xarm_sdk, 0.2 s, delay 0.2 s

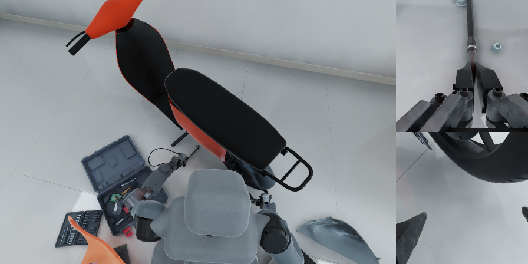R 306 -343 96, 79 19 -59, 24 -97 1, 101. L 564 154 17, 63 -46 -63, -59 -80 0, 6. Camera -94 38 1515, 52 3 -86, 6 -100 0
right.set_servo_cartesian([305.9, -342.6, 95.8, 178.7, -54.1, 14.9])
right.set_gripper_position(850)
left.set_servo_cartesian([564.2, 153.7, 17.4, -179.7, -50.9, -36.7])
left.set_gripper_position(48)

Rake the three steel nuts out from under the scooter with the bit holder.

left.set_servo_cartesian([532.8, 201.4, 14.6, -180.0, -50.7, -39.3])
left.set_gripper_position(0)
